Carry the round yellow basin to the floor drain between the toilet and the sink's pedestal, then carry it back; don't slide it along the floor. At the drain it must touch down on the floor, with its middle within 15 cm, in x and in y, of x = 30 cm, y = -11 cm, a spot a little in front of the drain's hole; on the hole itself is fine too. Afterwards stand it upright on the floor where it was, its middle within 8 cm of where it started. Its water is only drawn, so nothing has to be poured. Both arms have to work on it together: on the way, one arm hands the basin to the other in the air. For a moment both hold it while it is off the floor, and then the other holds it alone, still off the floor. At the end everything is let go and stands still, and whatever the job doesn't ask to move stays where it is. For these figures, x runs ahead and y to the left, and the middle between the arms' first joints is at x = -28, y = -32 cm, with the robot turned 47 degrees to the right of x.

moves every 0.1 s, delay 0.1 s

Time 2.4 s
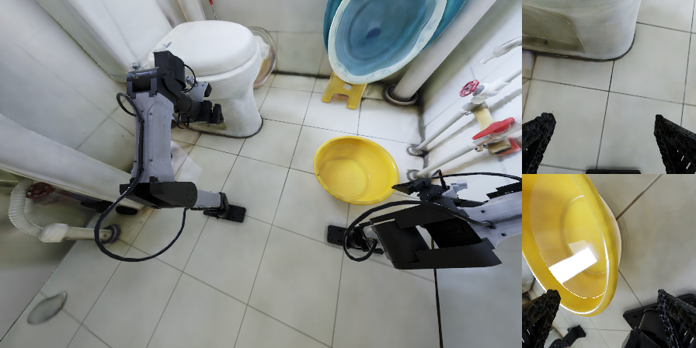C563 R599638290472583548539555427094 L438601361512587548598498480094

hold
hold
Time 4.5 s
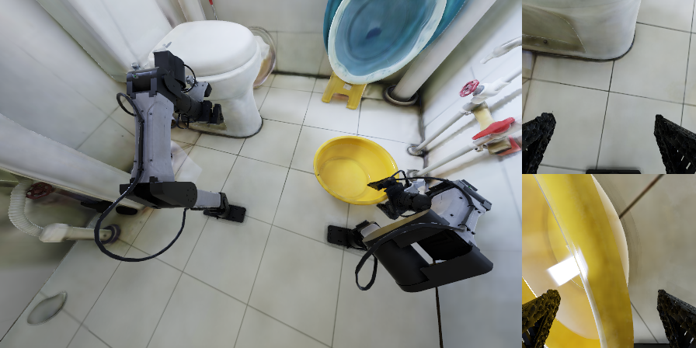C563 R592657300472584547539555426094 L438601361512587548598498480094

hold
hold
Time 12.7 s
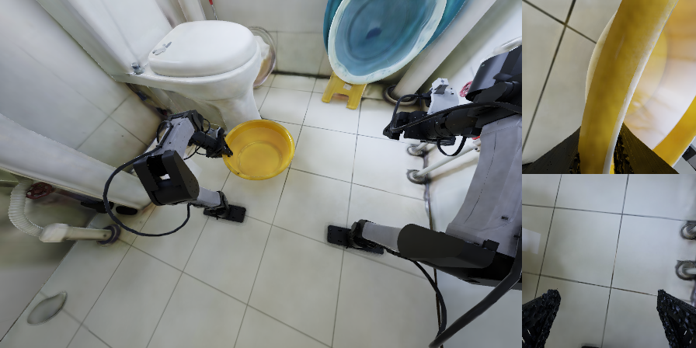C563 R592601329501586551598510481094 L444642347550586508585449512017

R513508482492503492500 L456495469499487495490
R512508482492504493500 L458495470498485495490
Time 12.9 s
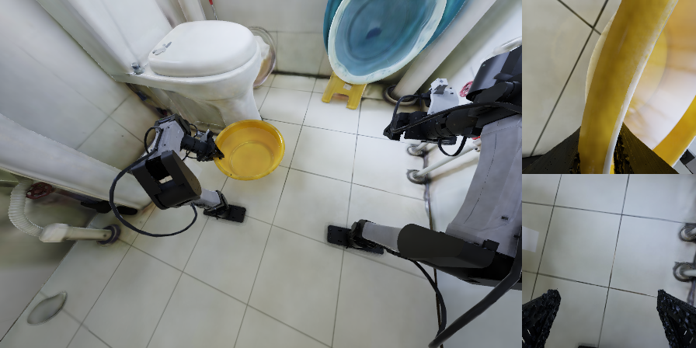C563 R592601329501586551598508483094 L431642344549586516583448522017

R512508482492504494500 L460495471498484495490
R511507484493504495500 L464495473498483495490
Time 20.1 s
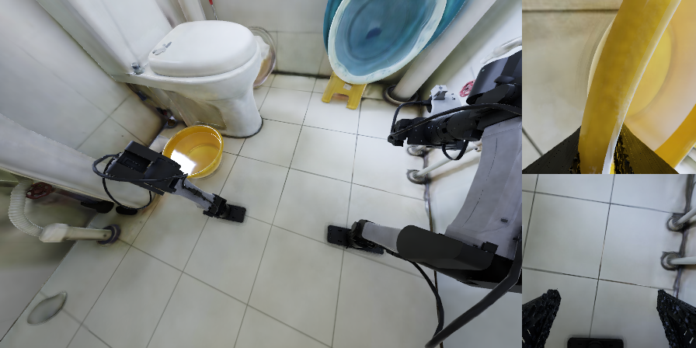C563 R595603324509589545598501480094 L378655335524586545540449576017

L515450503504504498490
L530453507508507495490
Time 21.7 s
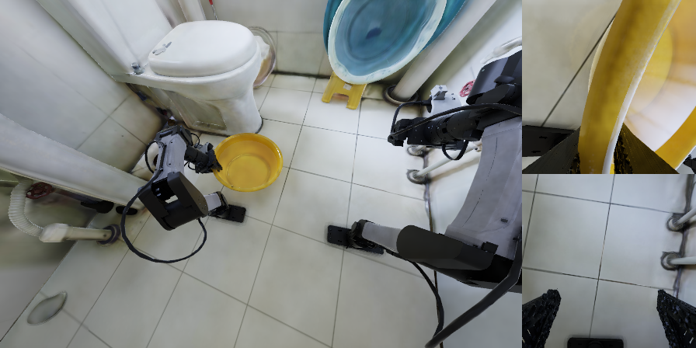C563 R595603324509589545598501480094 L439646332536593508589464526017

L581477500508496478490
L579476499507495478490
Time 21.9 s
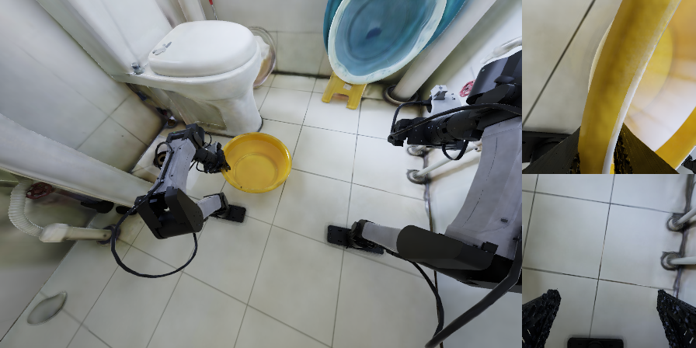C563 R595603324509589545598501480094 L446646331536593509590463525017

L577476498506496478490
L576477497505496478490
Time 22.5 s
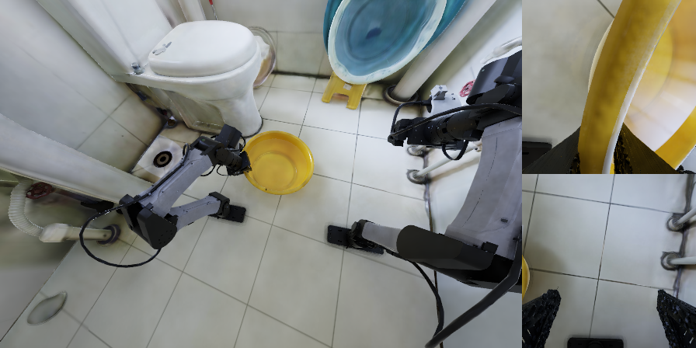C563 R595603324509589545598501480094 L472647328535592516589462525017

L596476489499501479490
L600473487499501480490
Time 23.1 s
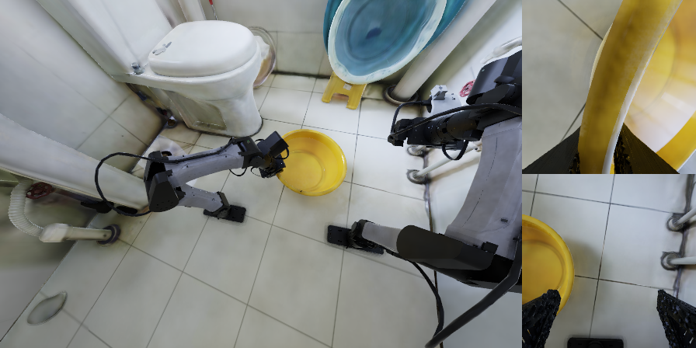C563 R595603324509589545598501480094 L504649326536591520588460525018

L590470477495505482490
L590469474494506482490
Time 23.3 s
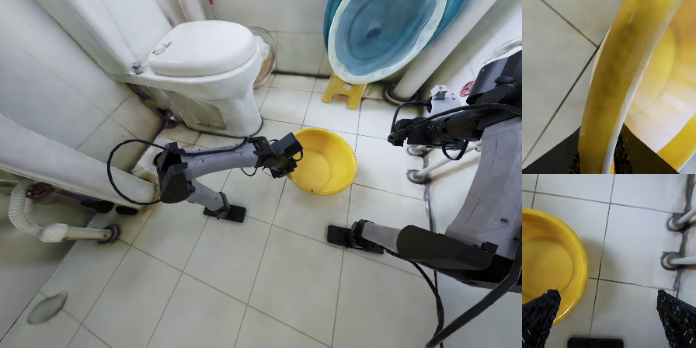C563 R595603324509589545598501480094 L517649326535591522588460525018

L584470472493507483490
L580470471493507483490
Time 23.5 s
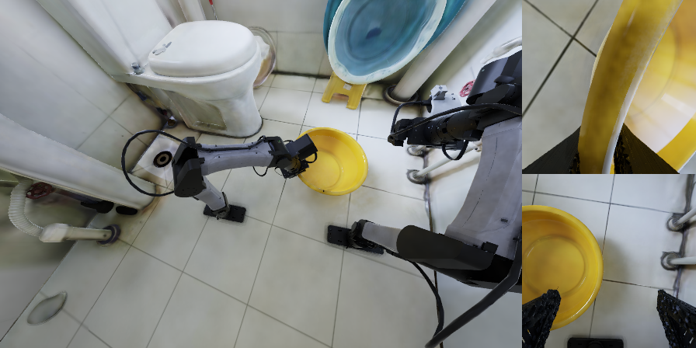C563 R595603324509589545598501480094 L525650326536591523588459525018

L568477471492507484490
L559483472492508484490
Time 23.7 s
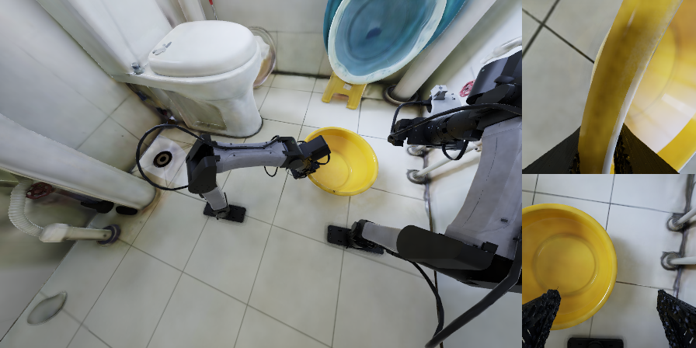C563 R595603324509589545598501480094 L534650325536590524587458525018

L546492473492508485490
L537498473492508486490
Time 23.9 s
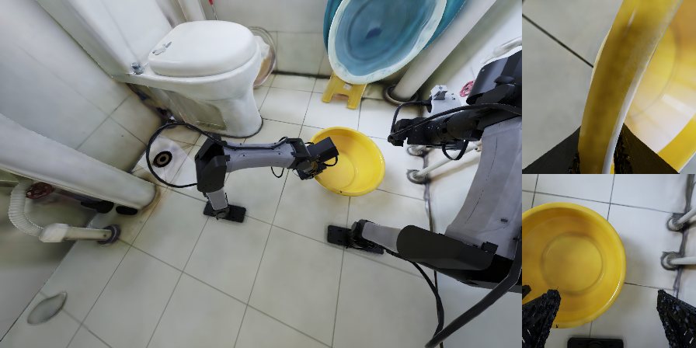C563 R595603324509589545598501480094 L540651325538589524586456526017

L529502473492509488490
L523506473491510489490
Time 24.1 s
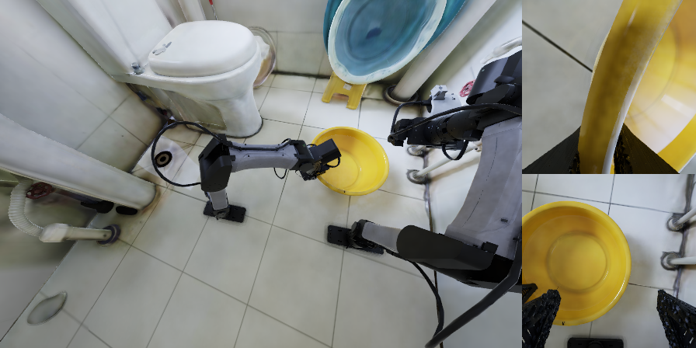C563 R595603324509589545598501480094 L543653325541588525584453526017

L519509472491510491490
L516511471491510492490
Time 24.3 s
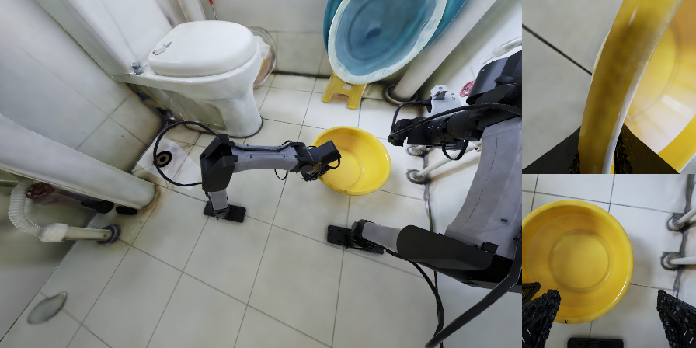C563 R595603324509589545598501480094 L544654325543587526583451527017

L514512471491511494490
L511514470490511496490
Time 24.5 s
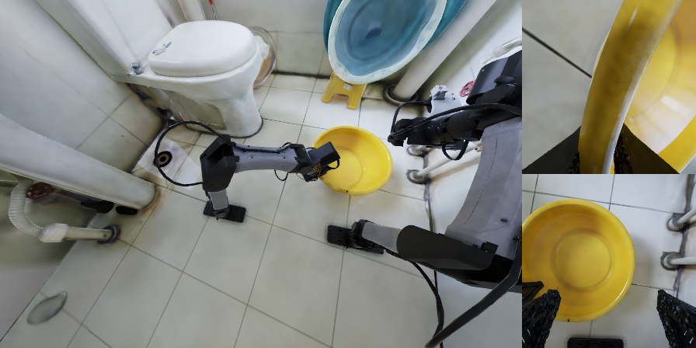C563 R595603324509589545598501480094 L546656326546585527581448527017

L509512470490512497490
L507511469490512498490
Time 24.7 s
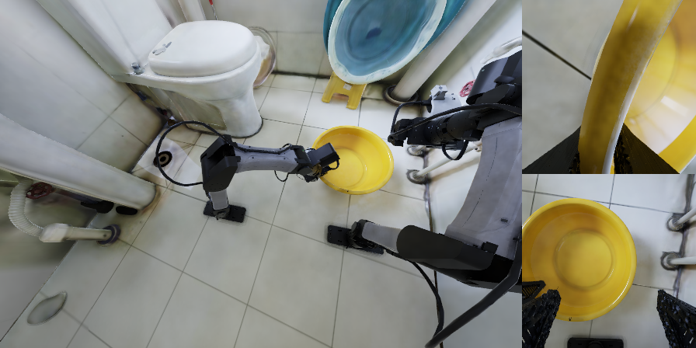C563 R595603324509589545598501480094 L546656326547584527580446527017

L506510469490512499490
L505510469490512500490
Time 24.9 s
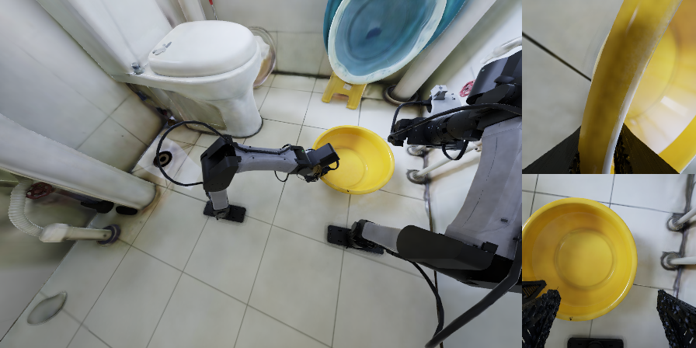C563 R595603324509589545598501480094 L547656326548584527579446527017

L505509469490513500490
L505510469490513500490
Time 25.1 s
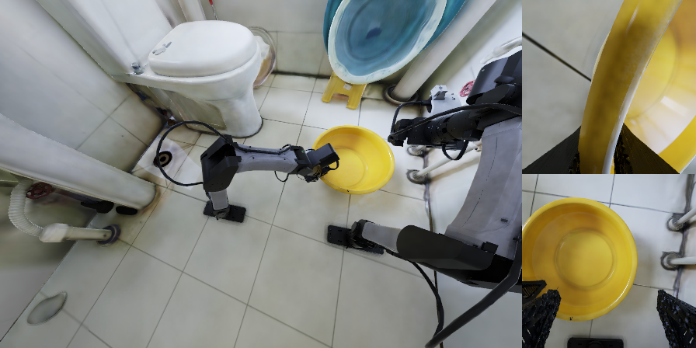C563 R595603324509589545598501480094 L547656326548584527579446527017

L504509469490512500490
L504509470490512501490
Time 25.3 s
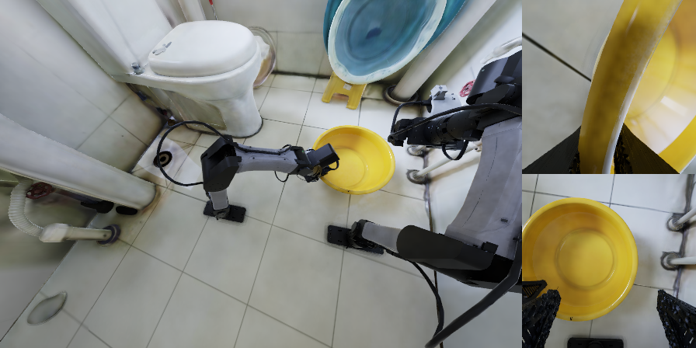C563 R595603324509589545598501480094 L547656326548583527579445527017

L502508472490511501490
L500507476491510501490
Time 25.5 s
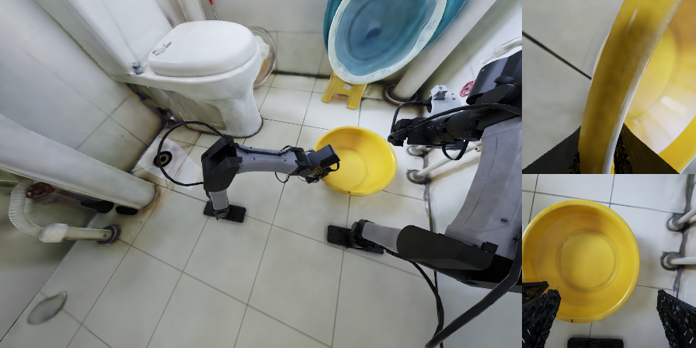C563 R595603324509589545598501480094 L548657324550583526579444526017

L499506479491508502490
L498506482492507502490
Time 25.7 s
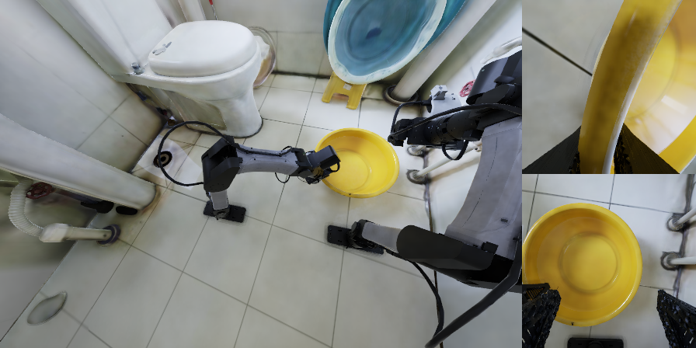C563 R595603324509589545598501480094 L549657323551583523580444524017

L497505485493505502490
L496505489495504502490
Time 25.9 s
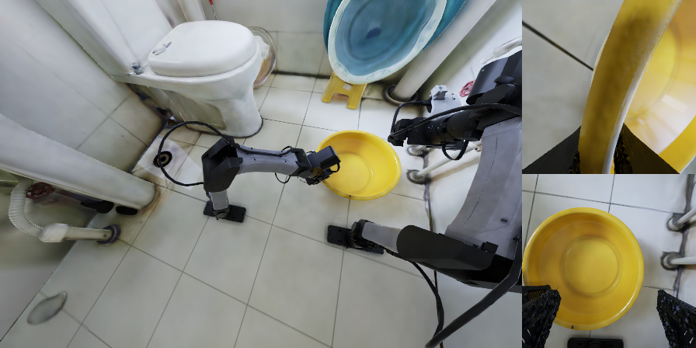C563 R595603324509589545598501480094 L549657321551583521580445523017

L496504492495502502490
L496504492496501502490
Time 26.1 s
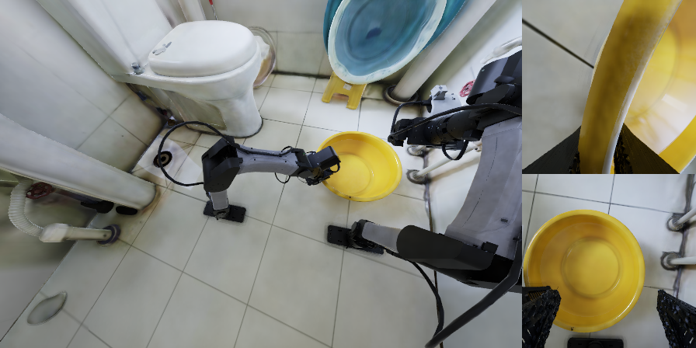C563 R595603324509589545598501480094 L549657320552583519580445522017

L496504493496501502490
L495504494496501502490
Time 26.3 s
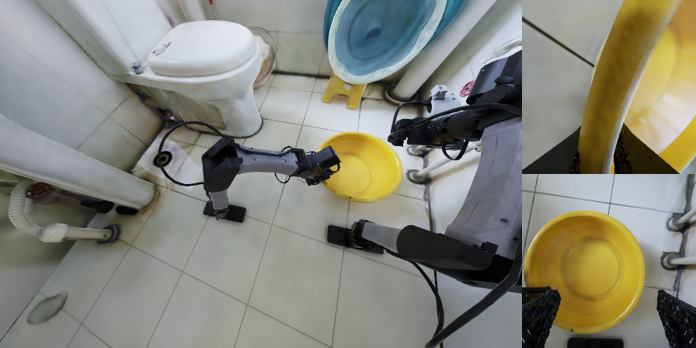C563 R595603324509589545598501480094 L549657320552583519580445522017

L495504494496500502490
L495504494497500502490
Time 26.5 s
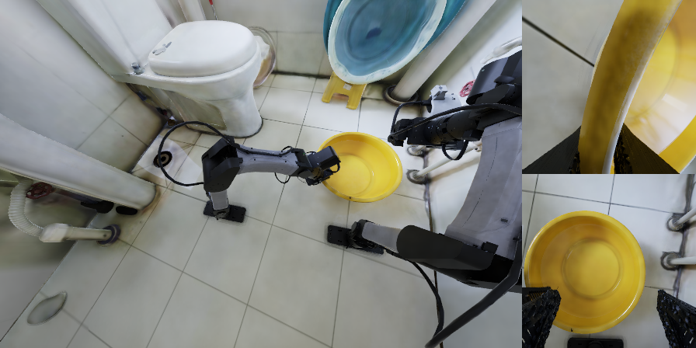C563 R595603324509589545598501480094 L549657320552583518581445522017

L495504495497500502490
L495504495497500502490
L495504495497500502490
L495504495497500502490
L495504495497500502490
L495504495497500502490
L494502494497500502540
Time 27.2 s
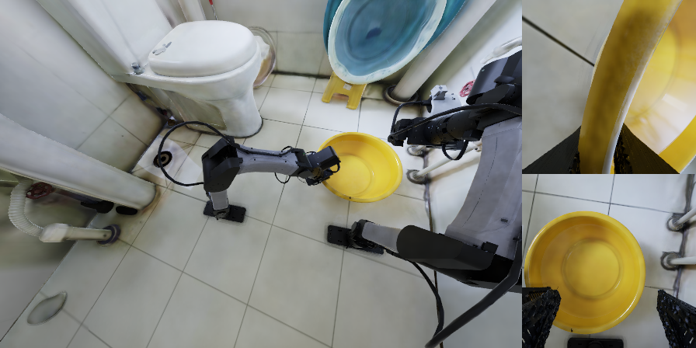C563 R595603324509589545598501480094 L549657320552583518581445522017

L493501494497500502540
L492493496497499501540
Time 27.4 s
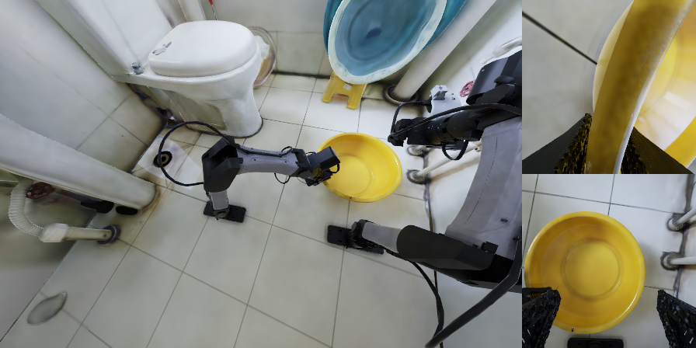C563 R595603324509589545598501480094 L548659318550585516583448521041

L497478504500497497540
L494461507501496494532
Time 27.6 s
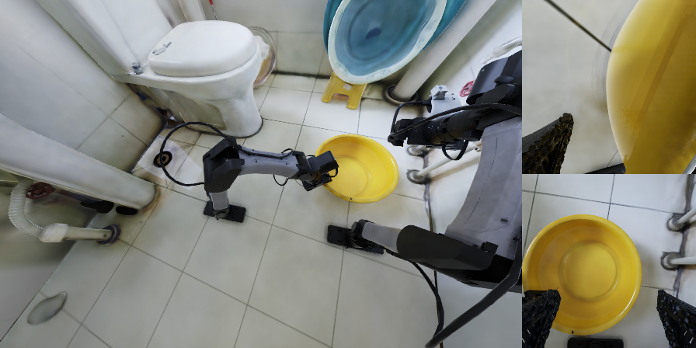C563 R595603324509589545598501480094 L544663315544589511587455521080

L492445508503495491514
L486425506503495488500
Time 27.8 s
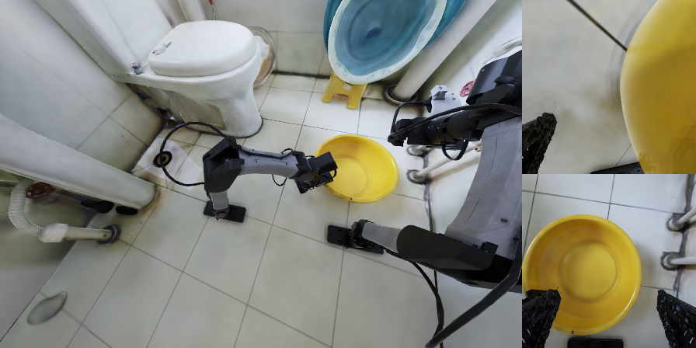C563 R595603324509589545598501480094 L540663314540591510589459521093

L482411505504495486500
L477413504504494487500
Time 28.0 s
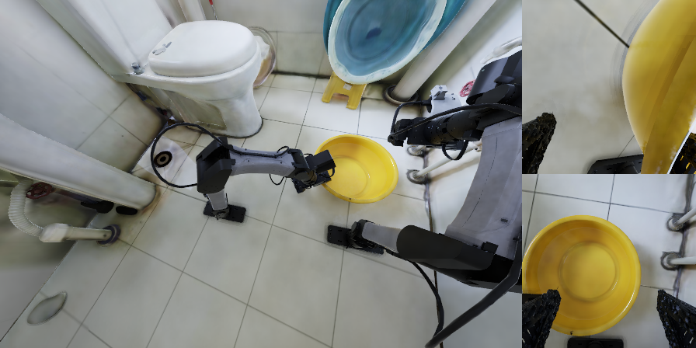C563 R595603324509589545598501480094 L536654313541591510588458521093

L475421503504494488500
L479434505504494489500
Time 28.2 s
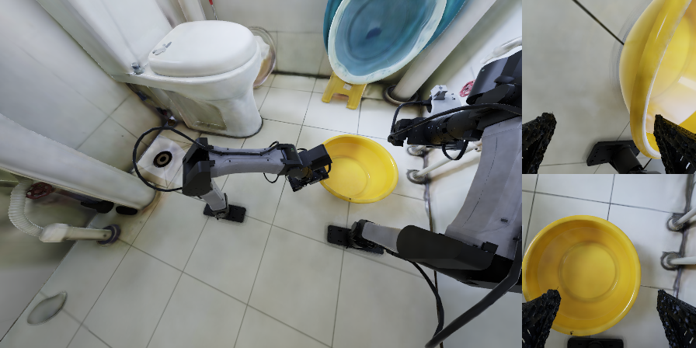C563 R595603324509589545598501480094 L532648312542590510588457521093

L484441506504494488500
L494451509504494488500
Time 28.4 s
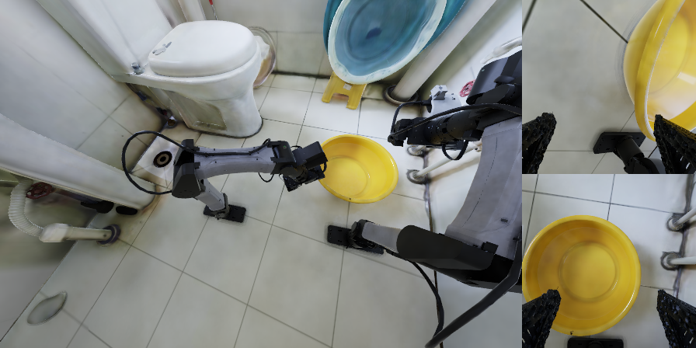C563 R595603324509589545598501480094 L526642310541591510589458520093

L502457511504494487500
L508462512504494487500
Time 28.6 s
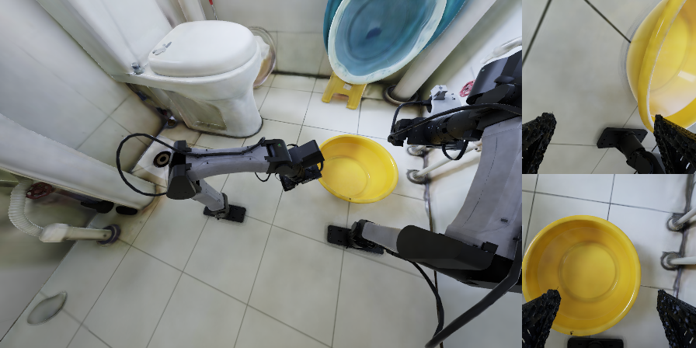C563 R595603324509589545598501480094 L524641309539591509589460520093

L511462513504493486500
L512461513504493485500
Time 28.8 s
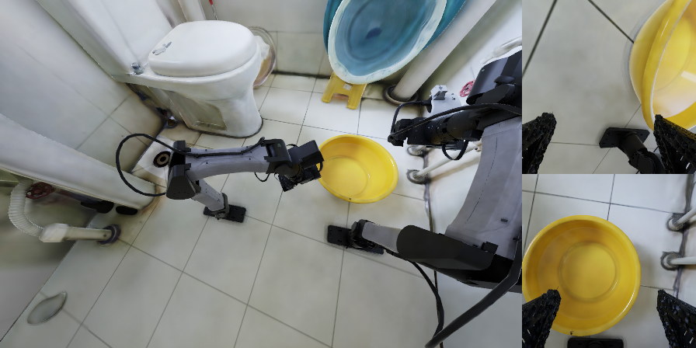C563 R595603324509589545598501480094 L524641309539592509590460520093

L513461513504493485500
L513462513504494485500
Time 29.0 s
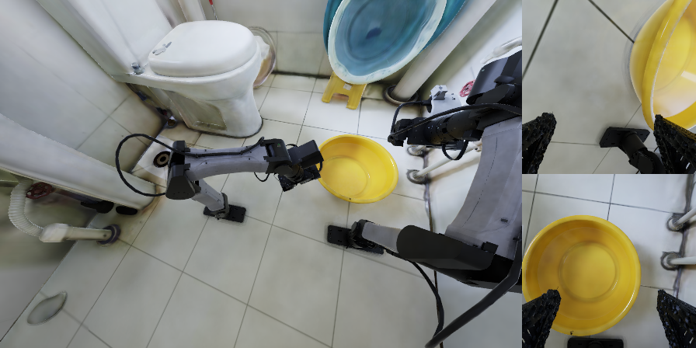C563 R595603324509589545598501480094 L524639309540591510589459520093

L513468513504494487500
L511480511503495491500
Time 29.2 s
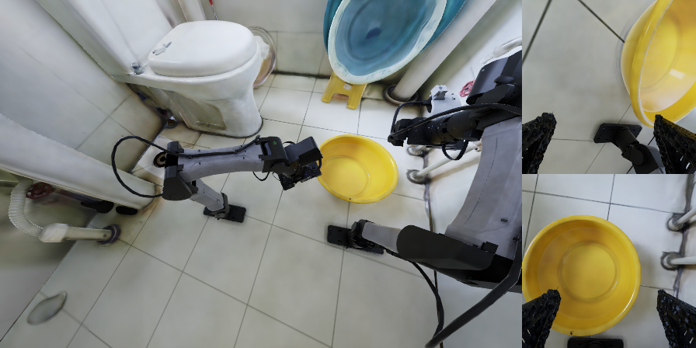C563 R595603324509589545598501480094 L525635310545589511586454521093

L508492508502496495500
L504499506501498498500
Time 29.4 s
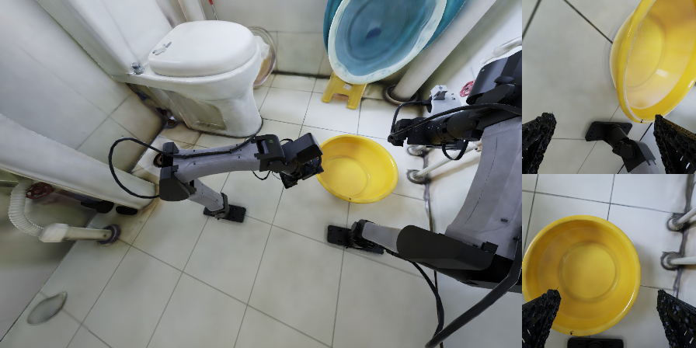C563 R595603324509589545598501480094 L527632311549586513583449522093

L502500505
L501501504
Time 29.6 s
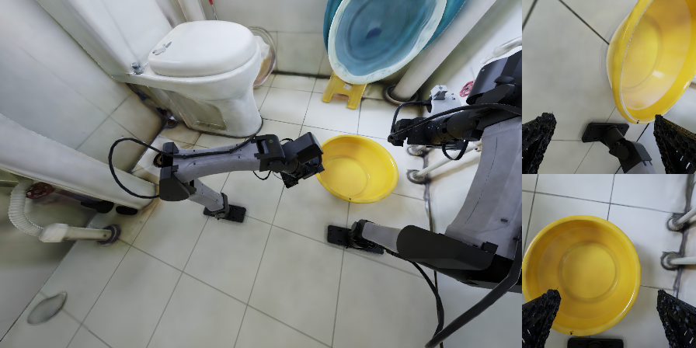C563 R595603324509589545598501480094 L527631311550585514582448522093

L500502502
L500502500
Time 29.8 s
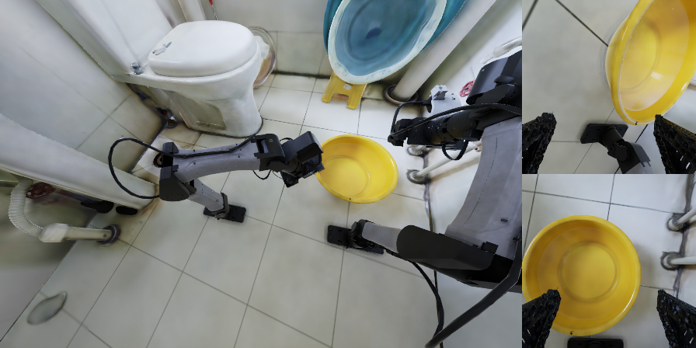C563 R595603324509589545598501480094 L527631312550585514582448523093

L500502500
L500502500
L500502500
L500502500
L500502499
L500502499
L500502499
L500502499
L500502499
L500502499
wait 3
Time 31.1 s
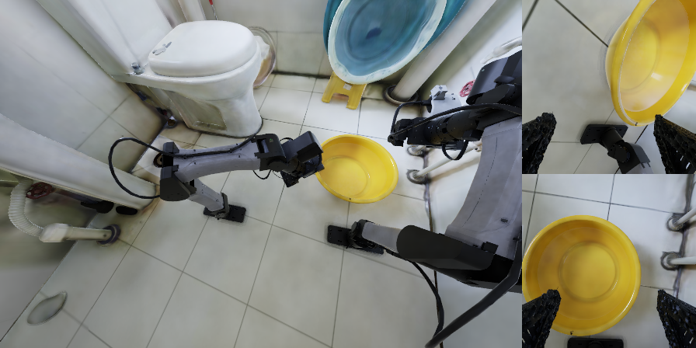C563 R595603324509589545598501480094 L527631312550585514582448523093

hold
hold
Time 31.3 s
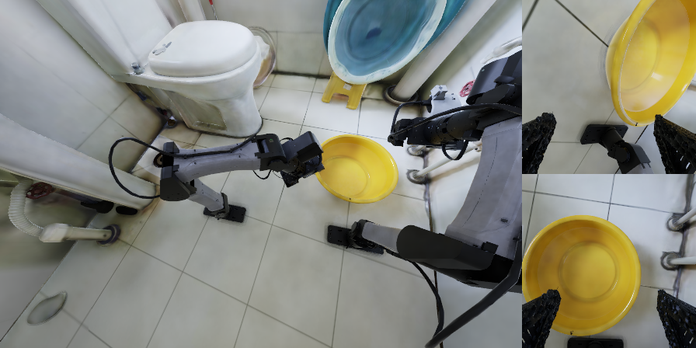C563 R595603324509589545598501480094 L527631312550585514582448523093

hold
hold
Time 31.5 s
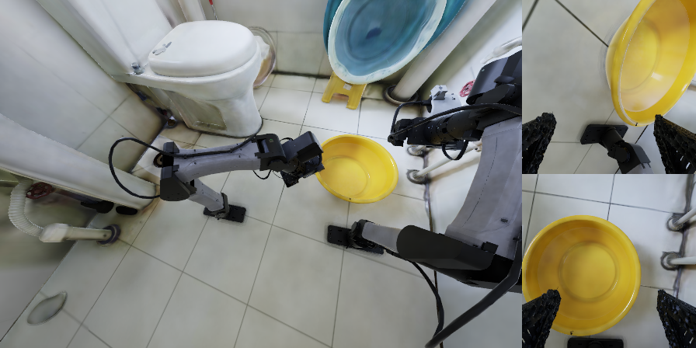C563 R595603324509589545598501480094 L527631312550585514582448523093

hold
